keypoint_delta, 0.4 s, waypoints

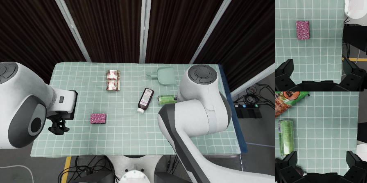R 212 637 190, 14 99 -1, 2 -1 -100, 85. L -263 584 148, 2 100 -2, 2 -2 -100, 85. Camera 888, 2 91 41, 100 -2 0

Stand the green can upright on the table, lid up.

R407634623574474506579476506
